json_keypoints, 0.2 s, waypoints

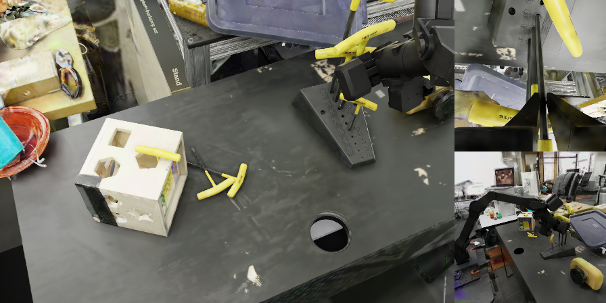R 537 -213 169, 67 7 -74, -11 99 0, 5. Camera 95 264 783, 51 -24 -83, -42 -91 0
{"arm": {"points": [456.4, -221.3, 257.3, 538.7, -225.2, 169.1, 535.9, -200.0, 169.0]}}

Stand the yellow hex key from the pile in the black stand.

{"arm": {"points": [458.7, -221.6, 253.4, 540.5, -222.6, 165.1, 538.3, -202.8, 165.1]}}
